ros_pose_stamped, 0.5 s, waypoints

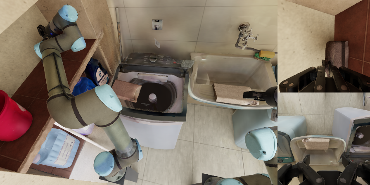R 370 -361 434, 50 2 -87, 0 100 1, 88. L 536 762 553, 0 85 -52, 0 -52 -85, 10. Camera -52 -3 1047, 51 22 -83, 21 -97 -13
right_pose: {position: {x: 0.3696, y: -0.3607, z: 0.4338}, orientation: {x: -0.001, y: 0.966, z: 0.008, w: 0.257}}
right_gripper: {position: 0.0876}
left_pose: {position: {x: 0.5356, y: 0.7617, z: 0.5535}, orientation: {x: -0.873, y: 0.002, z: 0.000, w: 0.488}}
left_gripper: {position: 0.0096}

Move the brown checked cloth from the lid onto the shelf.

left_pose: {position: {x: 0.5341, y: 0.6163, z: 0.4699}, orientation: {x: -0.967, y: 0.002, z: 0.000, w: 0.253}}
left_gripper: {position: 0.0000}
